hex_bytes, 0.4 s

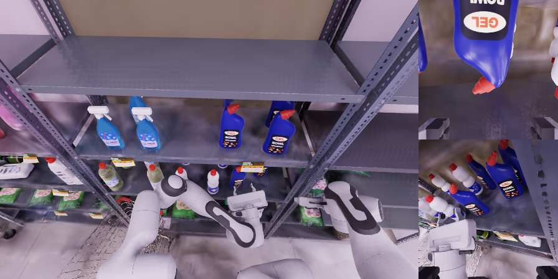R 428 885 385, -56 70 44, 82 52 23, 78. L 176 977 497, -19 -37 91, -98 5 -18, 68. Camera 1149, 0 76 65, 100 0 0

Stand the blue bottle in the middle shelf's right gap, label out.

done
